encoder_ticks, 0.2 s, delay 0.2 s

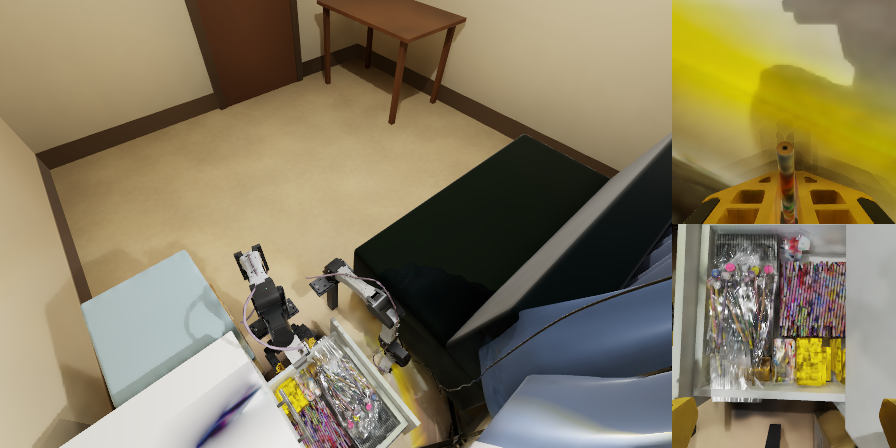R joints -12 77 98 -83 -6 -11, 281 -200 627, 48 1 -88, 2 -100 0, 94. L joints 5 172 86 13 -14 89, 427 243 14, 27 28 -92, -95 -9 -31, 6. Camera 586 -286 1636, -49 39 -78, 63 78 0
1916,2927,3165,1108,1982,1926,94,2108,4000,3029,2190,1884,3061,6

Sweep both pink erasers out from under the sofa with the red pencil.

1916,2927,3165,1108,1982,1926,94,2125,4010,3058,2193,1899,3081,0
